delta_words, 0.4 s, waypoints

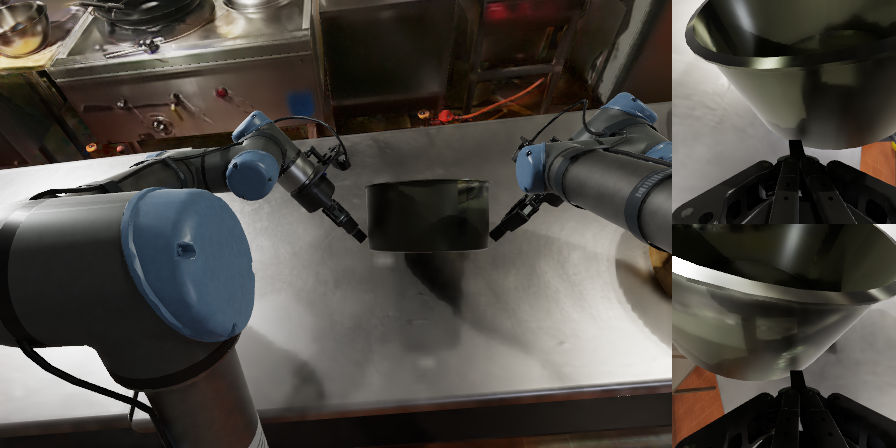R 251 714 517, -62 75 -21, 41 54 73, 0. L -23 712 531, 60 76 -27, 33 -54 -77, 0. Camera 827, -8 78 62, 99 10 0

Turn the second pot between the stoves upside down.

R left 2 up 6 away 13 tipnear 1 open 1 L right 3 up 5 away 12 tipaway 0 close 1
